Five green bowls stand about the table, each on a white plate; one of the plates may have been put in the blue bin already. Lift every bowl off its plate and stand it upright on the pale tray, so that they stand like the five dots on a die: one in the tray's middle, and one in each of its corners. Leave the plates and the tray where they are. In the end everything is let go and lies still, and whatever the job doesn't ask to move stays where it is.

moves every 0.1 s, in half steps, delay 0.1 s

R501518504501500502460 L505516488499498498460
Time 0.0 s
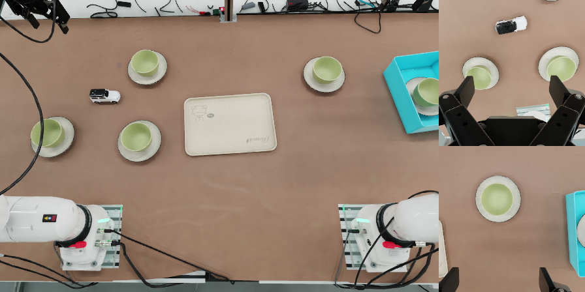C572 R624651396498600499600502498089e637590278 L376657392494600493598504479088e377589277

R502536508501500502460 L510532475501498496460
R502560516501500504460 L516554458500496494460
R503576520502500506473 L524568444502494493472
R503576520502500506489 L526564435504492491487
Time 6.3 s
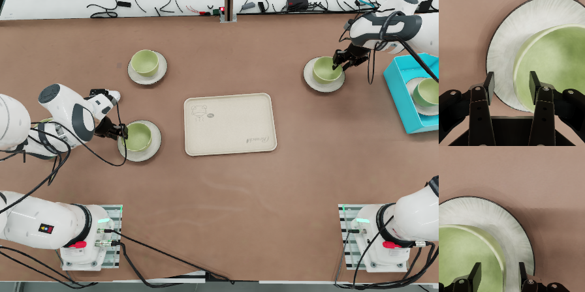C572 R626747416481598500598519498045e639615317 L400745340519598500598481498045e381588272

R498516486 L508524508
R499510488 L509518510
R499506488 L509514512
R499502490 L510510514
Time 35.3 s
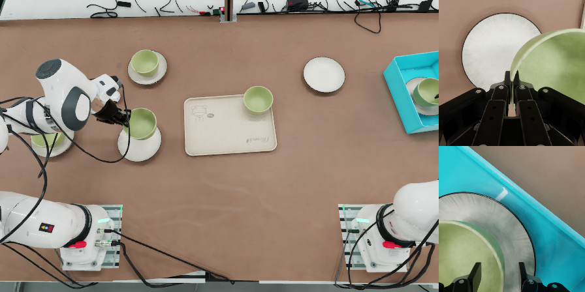C572 R725747375488598513568518429045e664608305 L412724345519598500598481499006e377587253

hold
hold
hold
R499496498501500502460
R499498498501500502460
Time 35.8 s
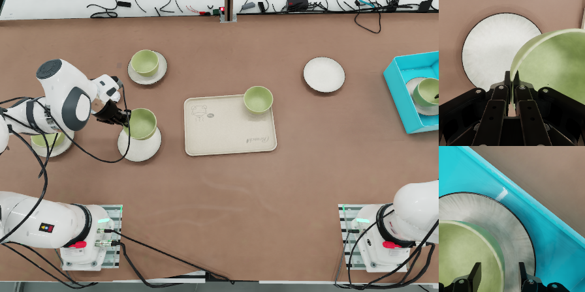C572 R725747375488598513568518429045e664608304 L412724345519598500598481499006e377587253

R499498498501500502460
R500498500500500500471
R500500500500500500488
R498502501500500500494
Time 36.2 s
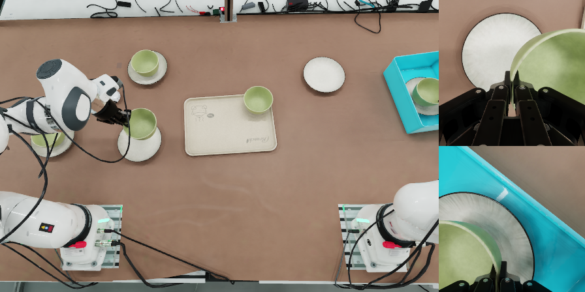C572 R725747375487598514568519429006e664608304 L412724345519598500598481499006e377587253

R498502501500500500495
R498502501500500500495
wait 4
R498498501 L521500503
R498494501 L543500507
R498488501 L572500512
R498482501 L591502515
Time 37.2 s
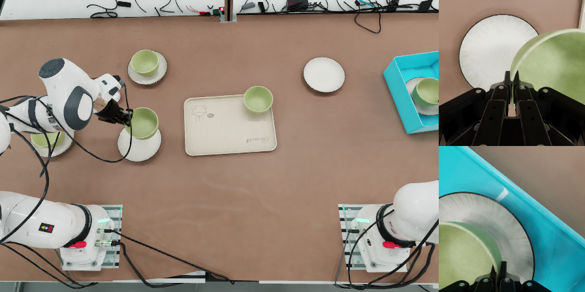C572 R725747375487598514568519429006e664608304 L415723345518598500598482498006e378587254

R500478500 L594504518
R500474500 L594506520
R502468499 L595506522
R502466499 L597504523
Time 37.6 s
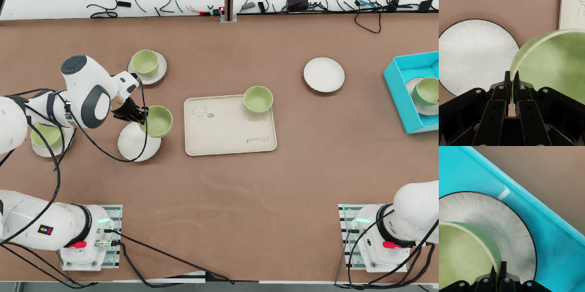C572 R724746375486598514568520429006e664607304 L428723347518598500598482497006e381587260

R503470497 L578504520
R505468495 L578504520
R507466494 L578504520
R506462492 L587502522
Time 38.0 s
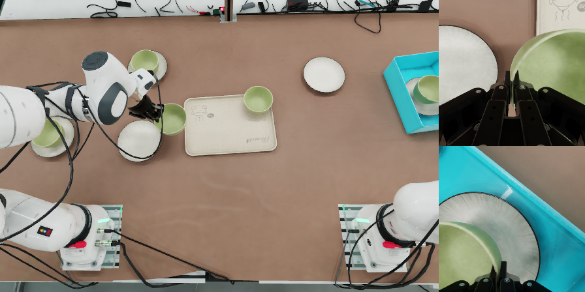C572 R724743376486598515568521430006e664606302 L441724349518598499598482498006e385588266

R506466492 L574502520
R508462492 L578502520
R508460492495500495495 L580504522
R508458490495500495495 L589502524
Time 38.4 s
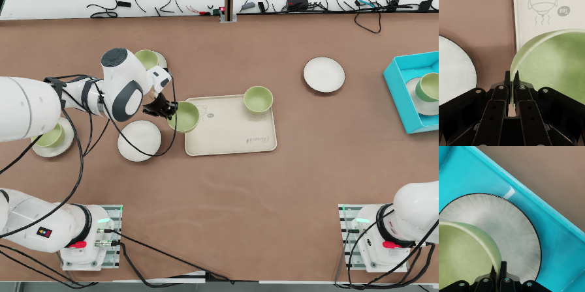C572 R724740376485598516568522430006e663605301 L453724351518598499598482498006e388589272

R508462490495502495495 L576502519
R508460490495502495495 L580502520
R508458490492502494495 L582504521
R508454490492502494495 L591502523
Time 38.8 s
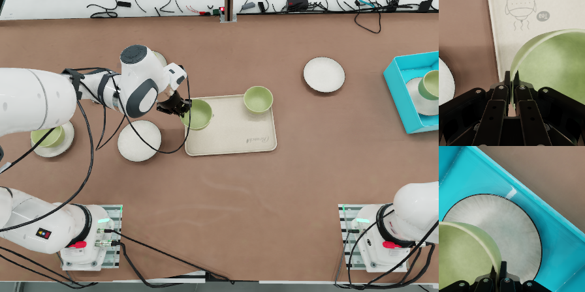C572 R724736376485597517569523431006e662603299 L464724354518598500598482498006e392591278

R508460490492504494495 L576502519
R508458492493504496495 L579508518
R510458489493504496495 L579512518
R510454489493502496495 L588516520
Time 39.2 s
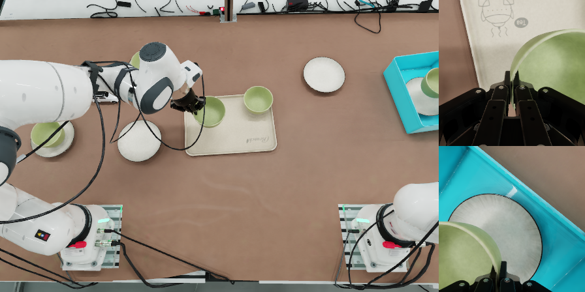C572 R723731376485597517569523431006e661601297 L476724356519598500598481498006e396594285

R512460491494502493495 L575514517
R512458492494504493495 L566534515
R511460493492504494495 L557552514
R510458491492504494495 L556568516
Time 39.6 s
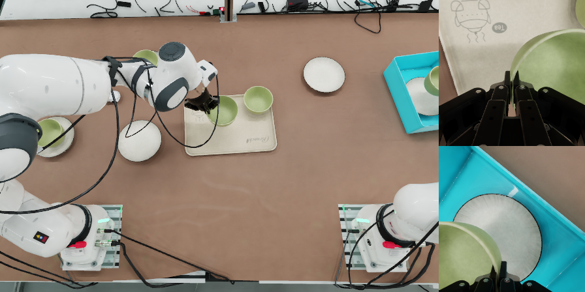C572 R723727376484597517569523431006e660600294 L488727358519598500598481498006e401599291

R511466493492504494495 L542554516
R513464494494504493495 L527560516
R513466494492504494495 L512558513
R512468492492504494495 L503556512
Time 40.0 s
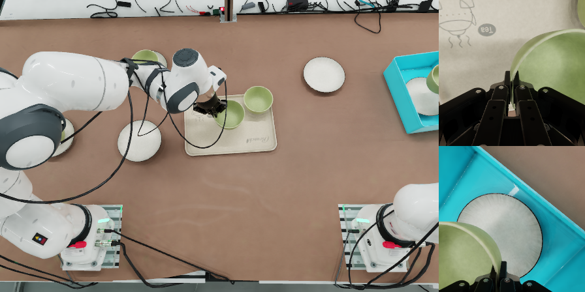C572 R723723376484597517569523431006e660599293 L494737358519598498598481498006e407604298

R513468494492504494495 L501550510
R515472494494504493495 L502532508
R515474496494504493495 L502524508
R515476494492504494495 L502520508
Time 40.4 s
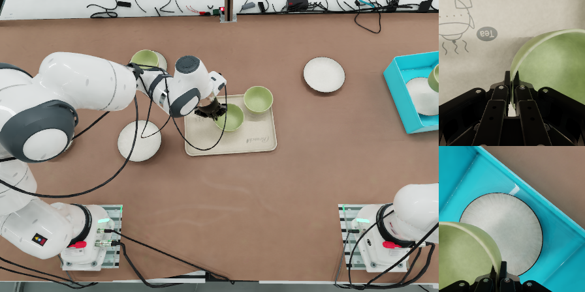C572 R723721376484597517569523431006e659598291 L494745359519598498598481498006e409608302

R515476494492502494495 L502518508
R515476494492502494495 L500518506
R515476496492504494495 L500518506
R516476498492504494495 L500518506
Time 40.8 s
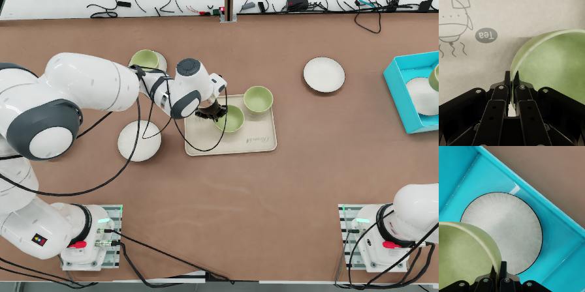C572 R723720376484597517569523431006e659598291 L494748359519598498598481498006e410610303

R518476497492504494495 L500518506
R518476497494504493495 L502514508
R518478497494504493495 L502508508
R518480497494504493495 L500506506
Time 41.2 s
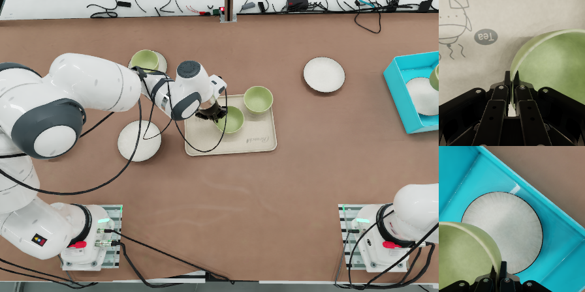C572 R722719376484597517569523431006e659597290 L494750359519598498598481498006e411611304

R518482497492504494495 L497506505
R516484498492504494495 L497506505
R515486500494504493495 L497506503
R511490501 L497506503
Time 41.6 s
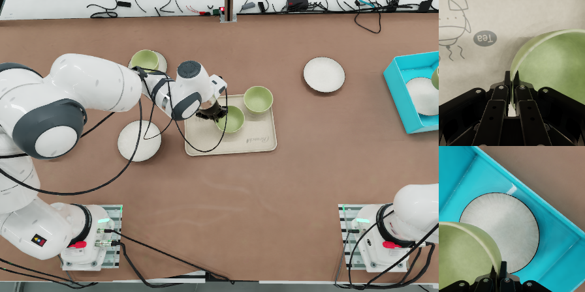C572 R724717375486598515568521430006e658597290 L494750360519598499598481498006e411611304

R504496501 L496506501
L496506501
L496506501
L496506501
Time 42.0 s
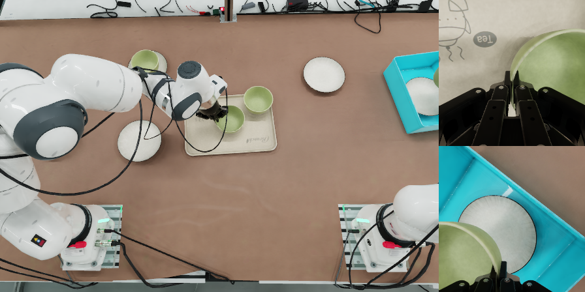C572 R725716375488598514568519429006e658597290 L495750360519598500598481499006e412611304

L496506501500500500539
L496504499500500500539
R480502495 L494498500500500500539
R460502490 L495488497498502501528
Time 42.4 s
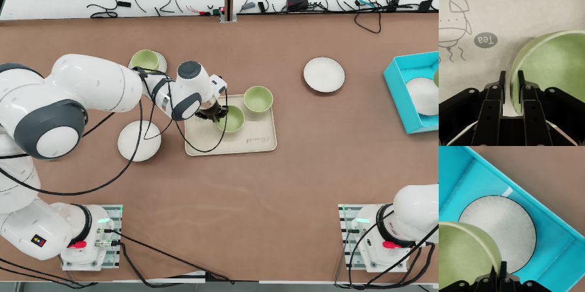C572 R725716375488598514568519429006e658597290 L494751360519598500598481499023e412611304

R431502483 L495470497498502501516
R409500477 L495458495
R408498475 L490452494
R403496472 L485440492
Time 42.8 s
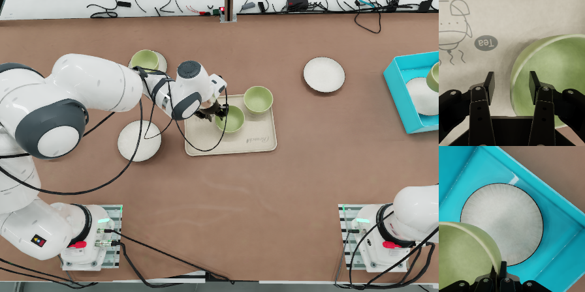C572 R716717374487598512568518429006e656595287 L494750361519598500598481499045e412611304

R403496472 L480430489
R401496471 L477424485
R423496477506500498495 L479432483
R421496478506500498495 L471434483
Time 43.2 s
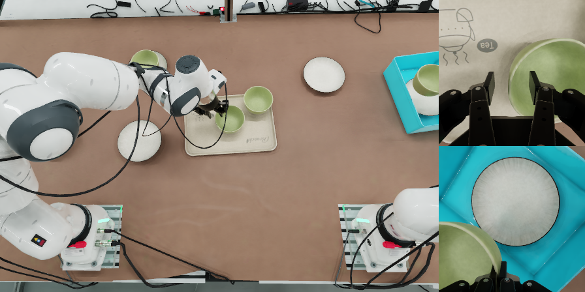C572 R703717371486598511568518429006e651592280 L494744363519598501598481499045e410609302

R420496478506500498495 L463434485
R411498476505500497495 L455432487
R426496480505500497495 L458440482494504500500
R424496479507500496495 L453444486494504500500
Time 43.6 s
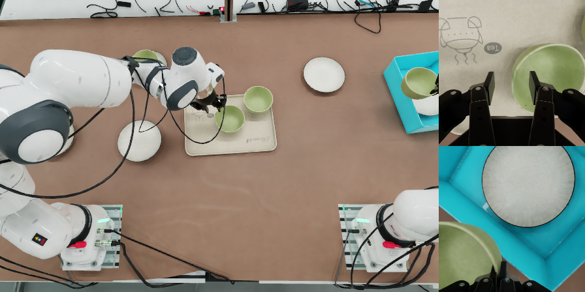C572 R691717368486598511568518429006e649589273 L491738366518598502598482500045e407606300

R421494478507500496495 L445450488494506500500
R413496476507502496495 L438454494494506500500
R428494480507502496495 L447460489494506500500
R424494479508500498495 L446464492494506500500
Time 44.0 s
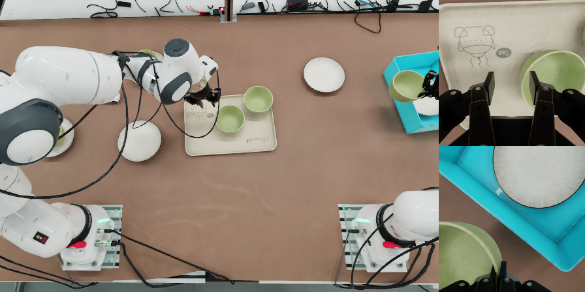C572 R679717365486598511568517429006e646588267 L486734369518598502598482501045e404604299

R422494480508500498495 L444468492493506498500
R413494478508500498495 L439468498495506497500
R431494481507502496495 L448470491495506497500
R426494480507502496495 L447472494496506499500
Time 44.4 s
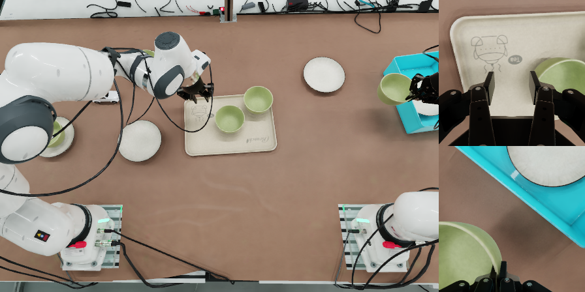C572 R668717362485598511568518429006e644587261 L480732374518598502598482501045e402603299

R424494479507502496495 L445474494494508500500
R415494477507500496495 L440474500493508498500
R431494483507500496495 L449474495493506498500
R429494482508500498495 L448474498495506497500
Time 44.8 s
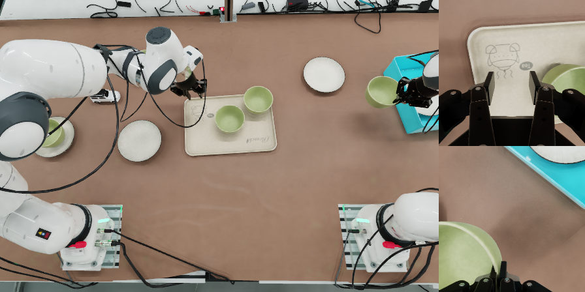C572 R656717359486598511568517429006e642587255 L473732378518598502598482500045e399602300

R426494480508502498495 L448474499495506497500
R418494479508502498495 L443476503495506497500
R431494483508502498495 L451476497494506500500
R427494484508502500495 L450476499493506498500
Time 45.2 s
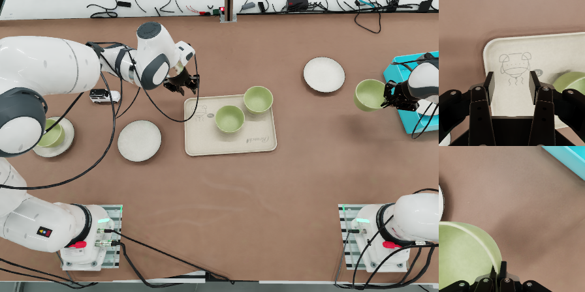C572 R644717356487599510569517429006e640587251 L467732382518598502598482501045e397602301

R423494483508502500495 L452474500495506497500
R412494482508502500495 L450472507495508497500
R428494486509502502495 L459472501495508497500
R424492485509504502495 L457472503495506497500
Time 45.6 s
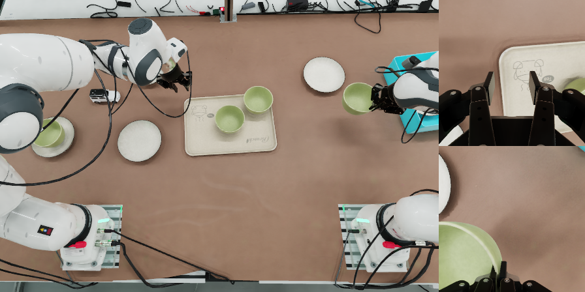C572 R633717353488599510570515430006e639587247 L460732386517599502599483501045e395602302

R419492484509504504495 L458472507495506495500
R408492483510504506495 L454472512493506496500
R424494485510504506495 L462472506493506496500
R421494484510504506495 L463474508493506496500
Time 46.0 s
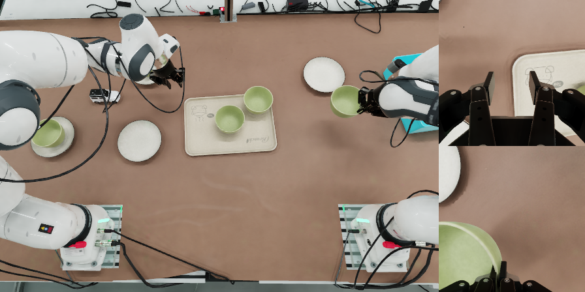C572 R622717350489599510570515430006e638588244 L453732391516599502599484501045e393602302

R419494484507504504495 L466476511495508495500
R408494483507504504495 L460478515495508495500
R424494487507504504495 L470480510494506493500
R422494486508504506495 L468482513494506493500
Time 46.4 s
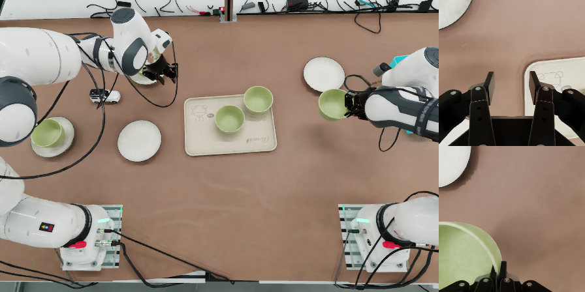C572 R610717347489599510570515430006e637588243 L446731395516599503599484501045e391602303

R420494486508504506495 L467484515494506493500
R409494485508504506495 L464486520494508493500
R425494489508504506495 L473488516492508494500
R420494488506504507495 L474490517492506494500
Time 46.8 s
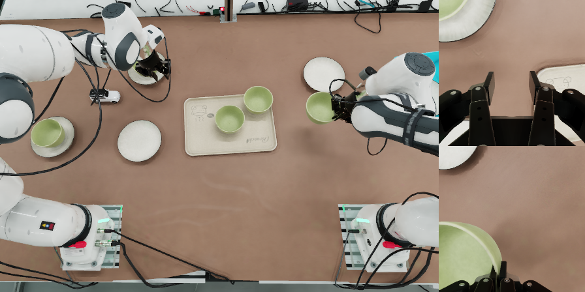C572 R599717344490599511570515430006e636588242 L440730399515599503599485501045e389602304

R416494489506504507495 L472490520494506493500
R404492489506504507495 L467490525494506493500
R418494495506504507495 L476490517494508491500
R412496495505504509495 L474490519494508491500
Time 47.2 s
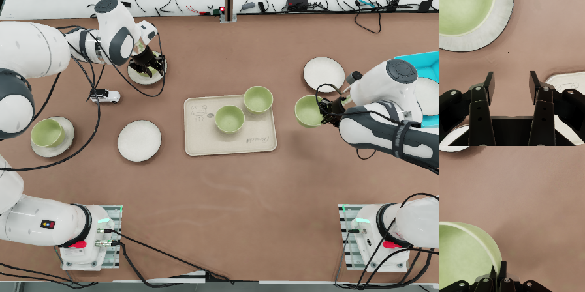C572 R589717341490599512570515430006e635588241 L433730404515599503599485501045e388603306

R407498494503504510495 L472490520494508491500
R395500493502504508495 L467488525494506491500
R410504497500502508495 L476488519494506491500
R404508497500502508495 L477488521494506491500
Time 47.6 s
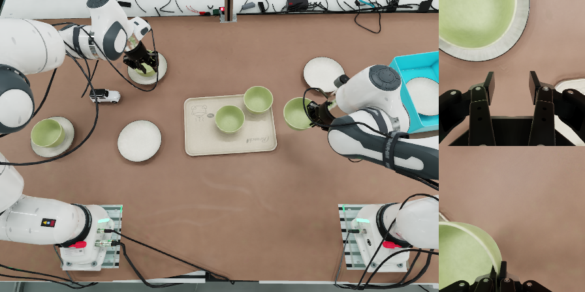C572 R578716338491599514569516430006e633588241 L427730408515599502599485501045e386605308

R401512495500502508495 L475488521494506491500
R391514494500502508495 L469488525494508491500
R408514496500502508495 L478488518494508491500
R411528499500500506495 L477490521495508491500
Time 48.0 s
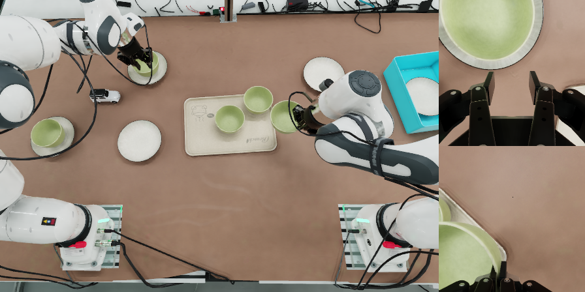C572 R566716335490598514569517430006e631588244 L421730413515599502599485501045e384606310

R415540500 L476490525495506491500
R409554500 L470490529495506491500
R426546503500502506495 L479488520494506491500
R442562509498502507495 L477490523494508491500
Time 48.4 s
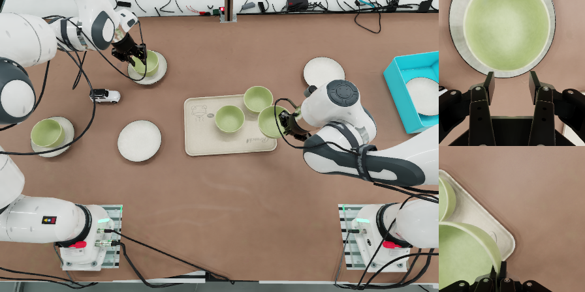C572 R556720332490598515569517430006e627588251 L415731417515599502599485501045e383608313

R460578515498500507495 L476492525495508491500
R469594517498500507495 L469494531495508491500
R470576510496502509495 L479494522495508491500
R471578506494502510495 L477498523495508491500
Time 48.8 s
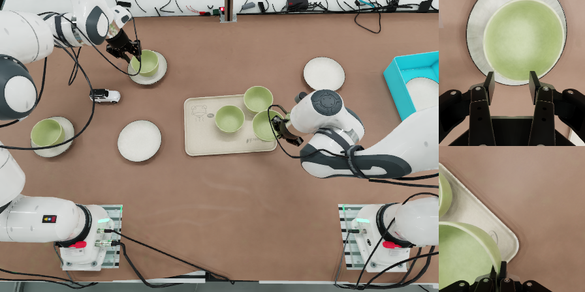C572 R553730333491598516569517430006e624589264 L409731422515599502599485501045e381611315

R471570506496500509495 L480500524495508491500
R473564507498500509495 L478502525495508491500
R472556505497500511495 L481500522495508491500
R471548501495500512495 L488506518495508491500
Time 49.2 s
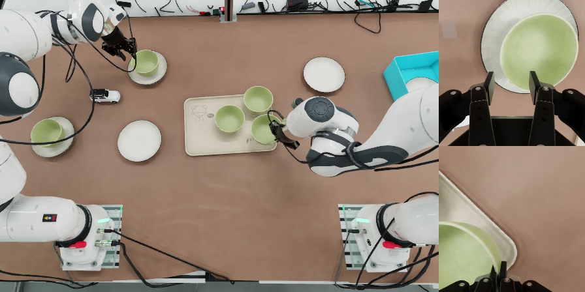C572 R553740333491598515569517430006e623591278 L403733426515599502599485501045e379614318

R468540498496500509495 L497508513495508491500
R470530498498500509495 L504508507495508491500
R470524498498500509495 L505506505495508491500
R472522497498500509495 L505504505495508491500
